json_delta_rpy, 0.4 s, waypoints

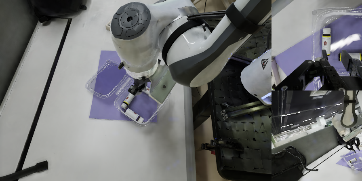R 412 50 117, -11 -19 -98, 54 81 -22, 33. Camera 422 350 668, 4 -44 -90, -100 -7 -1

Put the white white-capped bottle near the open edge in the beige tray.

{"arm": {"position": {"x": -5.6, "y": -20.5, "z": -92.1}, "rotation": {"roll": -1.5, "pitch": 2.0, "yaw": 1.8}}}
